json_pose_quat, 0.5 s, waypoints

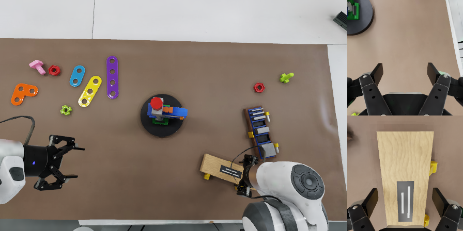R 335 -268 47, -12 5 -99, -94 32 13, 88. L 398 294 203, -13 -42 -90, -99 15 7, 79. Camera 459 9 765, 16 -2 -99, 0 -100 2
{"right": {"position": [0.335, -0.268, 0.047], "rotation": [0.035, 0.578, -0.813, -0.055], "gripper": 0.088}, "left": {"position": [0.398, 0.294, 0.203], "rotation": [0.192, 0.642, -0.732, 0.121], "gripper": 0.079}}

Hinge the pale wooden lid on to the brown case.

{"right": {"position": [0.331, -0.266, 0.019], "rotation": [0.037, 0.579, -0.813, -0.056], "gripper": 0.087}, "left": {"rotation": [0.192, 0.641, -0.733, 0.121]}}
